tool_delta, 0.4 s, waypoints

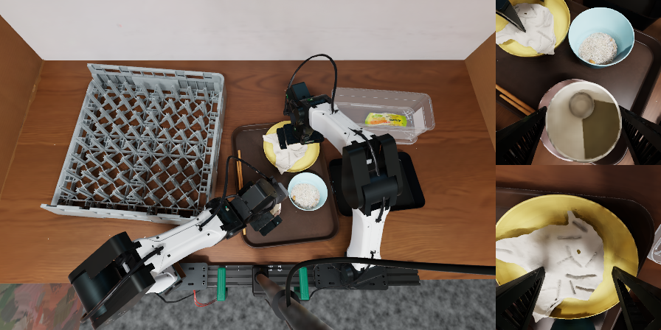R 167 866 402, -2 100 9, 98 0 19, 90. L 60 822 181, 43 84 32, 59 0 -81, 91. Camera 900, 1 94 35, 100 -1 0

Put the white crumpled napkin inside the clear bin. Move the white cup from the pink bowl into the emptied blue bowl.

R495502512500496501501 L500500501501500498501
